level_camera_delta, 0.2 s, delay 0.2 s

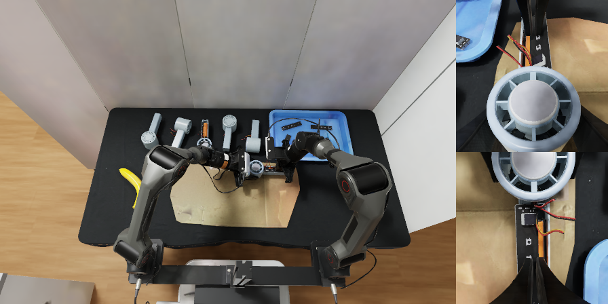R 192 957 427, -24 97 1, 2 -1 100, 0. L 103 983 431, 85 53 -1, -2 1 -100, 59. Camera 1013, 0 89 46, 100 0 0

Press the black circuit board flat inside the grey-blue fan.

R498494502499501501500 L499503498498501502459
